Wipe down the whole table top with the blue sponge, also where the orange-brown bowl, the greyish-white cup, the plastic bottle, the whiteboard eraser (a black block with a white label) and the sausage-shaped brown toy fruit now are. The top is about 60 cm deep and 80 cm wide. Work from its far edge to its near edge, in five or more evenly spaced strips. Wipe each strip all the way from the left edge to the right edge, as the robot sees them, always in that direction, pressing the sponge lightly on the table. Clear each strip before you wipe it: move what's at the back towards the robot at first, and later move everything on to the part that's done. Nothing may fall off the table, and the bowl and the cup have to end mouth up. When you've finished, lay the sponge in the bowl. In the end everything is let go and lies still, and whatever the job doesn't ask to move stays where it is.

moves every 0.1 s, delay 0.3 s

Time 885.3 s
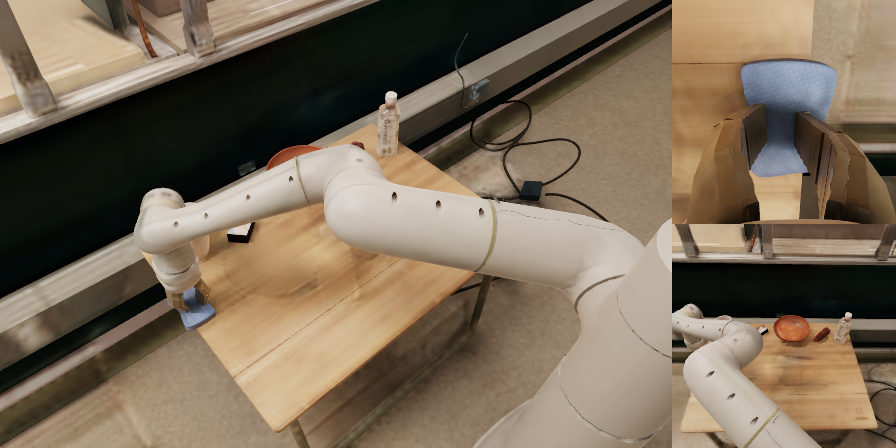C546 R420735409499600500576501565064e509631396

R500503500
R500503499
R501503499
R501503499
R501503500
R501503500
R501503499
R510502507
R519501514
R534500527
R543500536
R549500542
R550500542
R550500542
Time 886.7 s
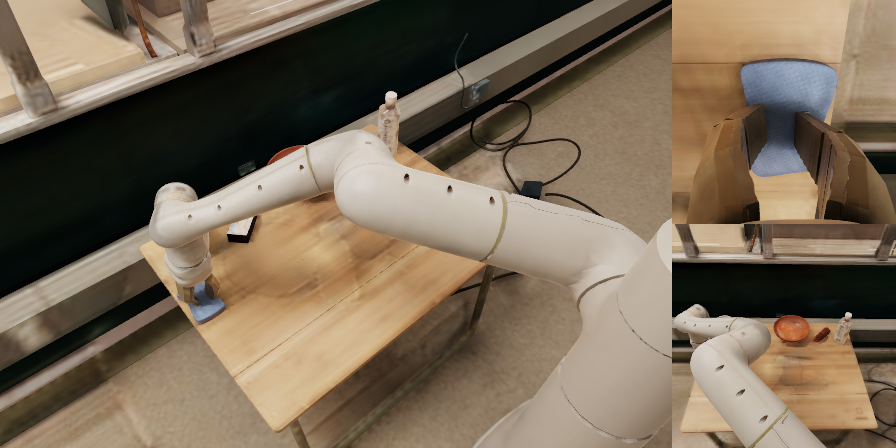C546 R427734415497600500576502566064e514626400

R550500541
R550500541
R550500541
R549500541
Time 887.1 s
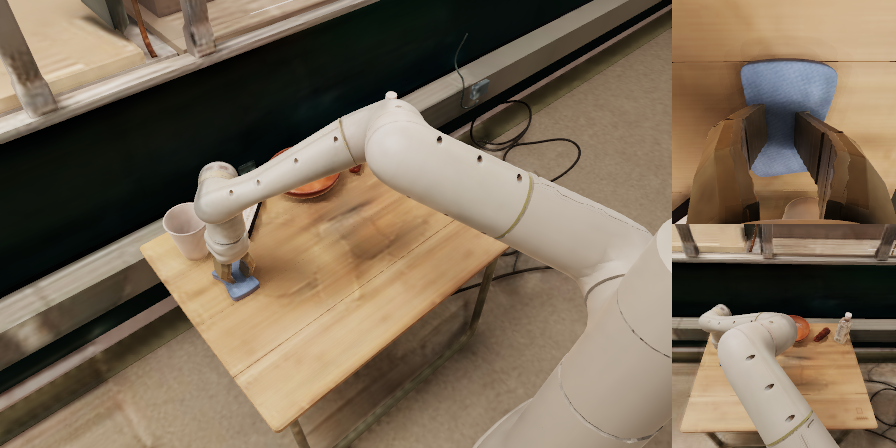C546 R445734430498600500575501566064e526618412

R549500541
R550500541
R550500541
R550500540
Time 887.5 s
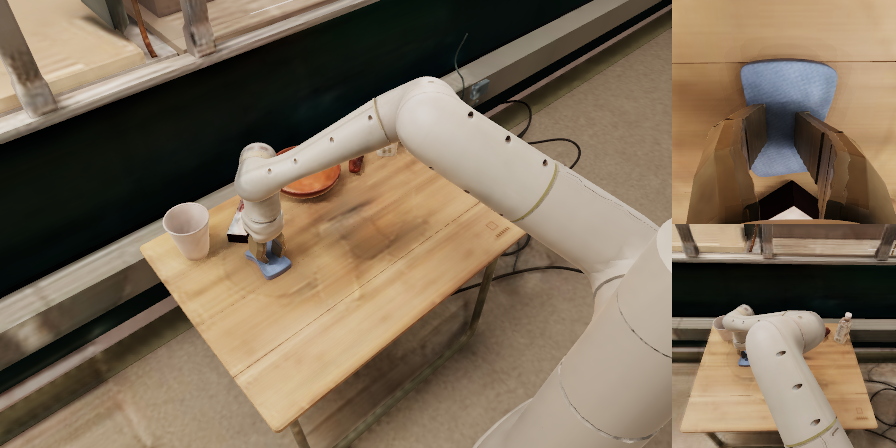C546 R465734447498600500575501566064e541613423

R550501540
R550501540
R550501540
R550501539
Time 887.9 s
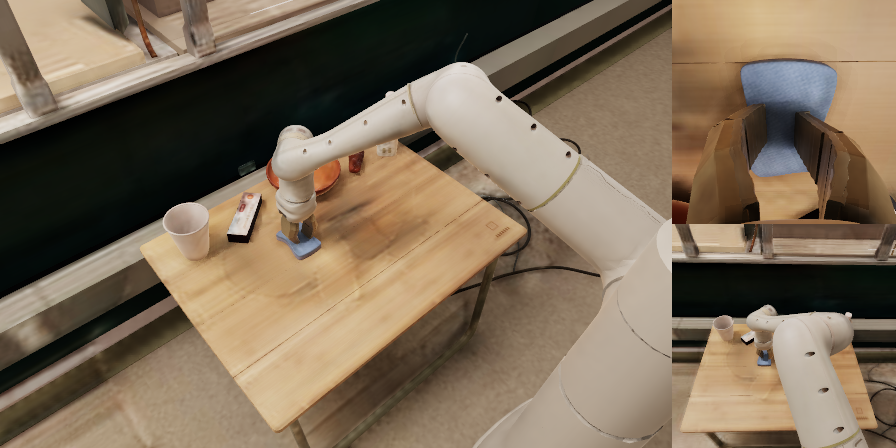C546 R483735463498600500575501566064e554611430

R551501539
R551502539
R550502540
R551502540
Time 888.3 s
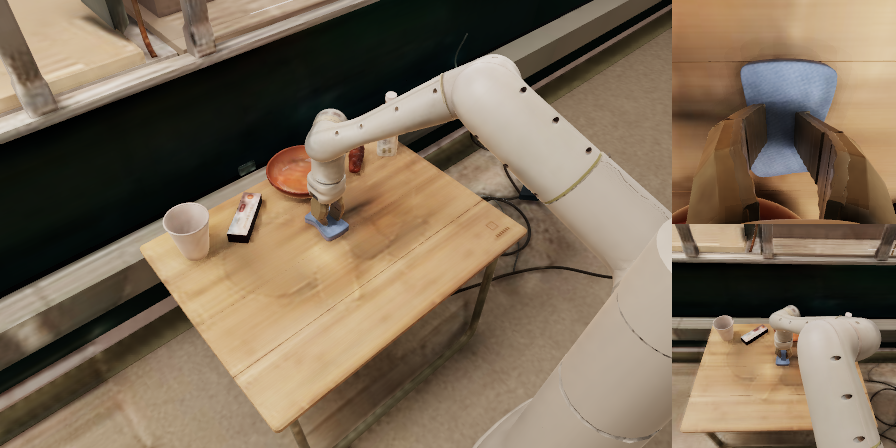C546 R498734476498600500575501566064e565610435

R551502539
R551503539
R551503538
R551503538
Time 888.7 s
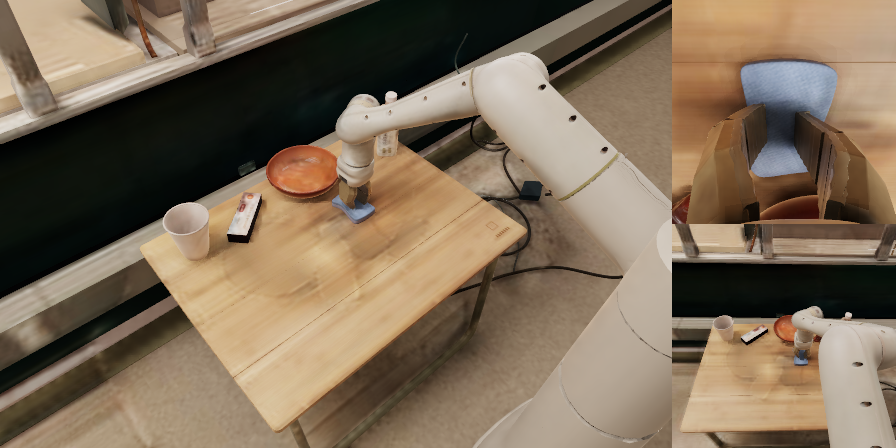C546 R518734493498600501575501566064e578613440

R551503538
R551503538
R551503537
R551503537
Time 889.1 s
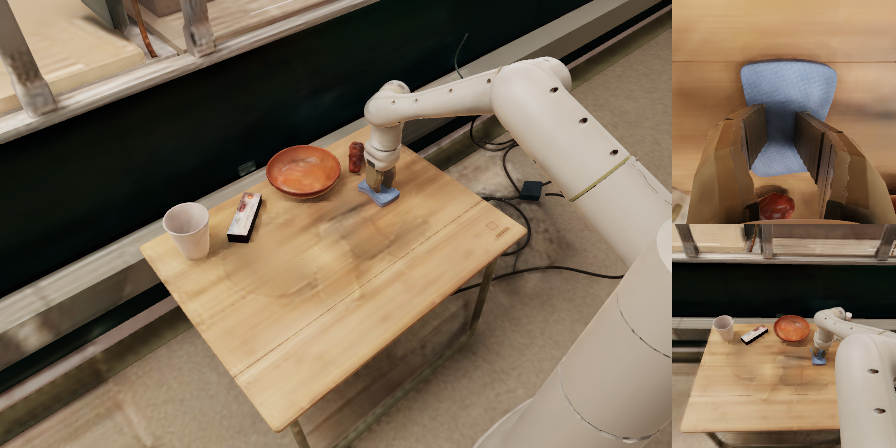C546 R534734506498600501575501566064e587616444

R551503537
R547504533
R542505529
R531501521
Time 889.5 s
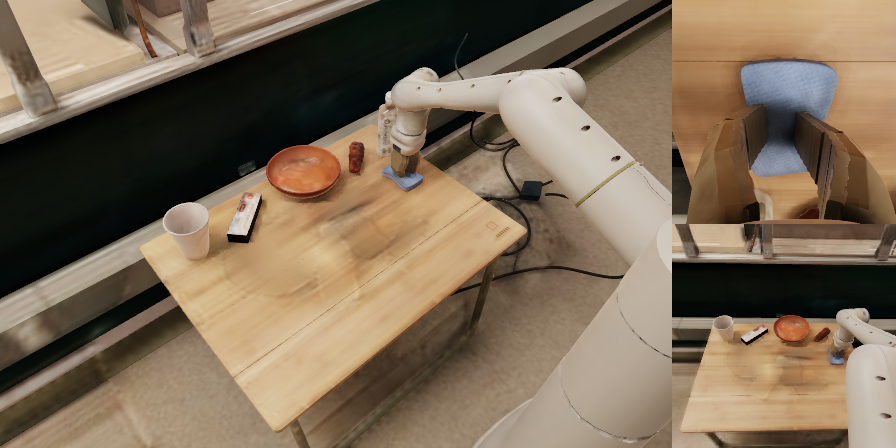C546 R552734522498600501575501566064e595624447

R523497514
R512483507
R506471503
R501475503
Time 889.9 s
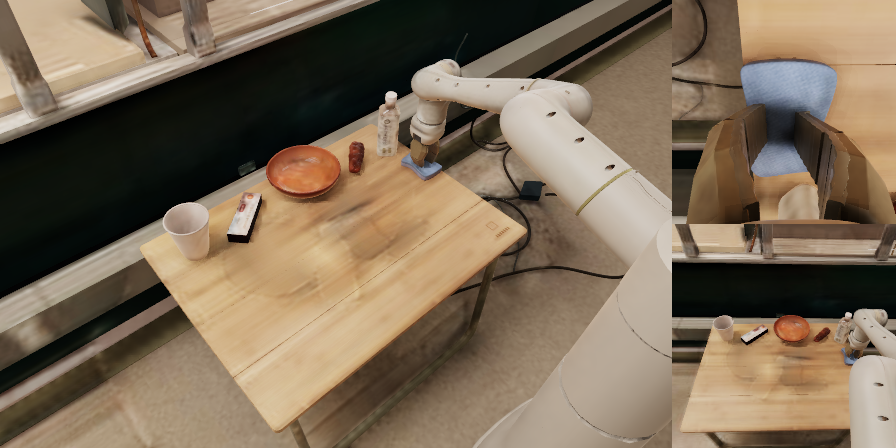C546 R565734532499600500576501565064e599633449

R501487503
R502496500
R502497500
R502496501
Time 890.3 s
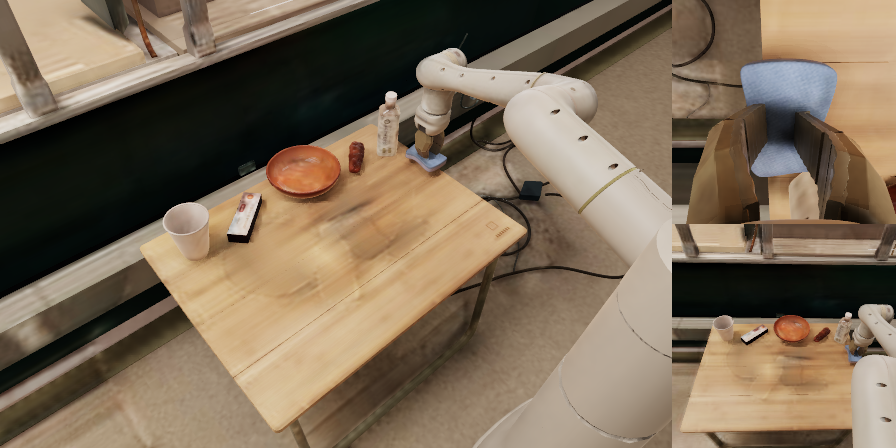C546 R567728533499600500576500565064e601631449

R501495502
R500496501
R500498501
hold
